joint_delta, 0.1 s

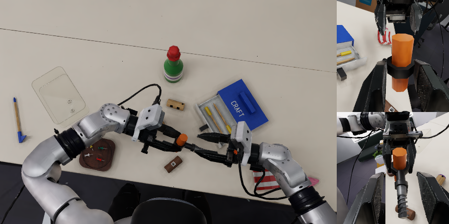R joints -33 -76 37 -17 82 11 51, 230 -50 168, 7 99 -10, 92 -10 -37, 38. L joints -57 61 -57 -7 -75 16 -54, 229 1 149, -18 -96 -22, -93 9 35, 28. Camera 88 7 970, 25 3 -97, 14 -99 0

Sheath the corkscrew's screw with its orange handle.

R497497491501504499503501 L497497501500500501499472
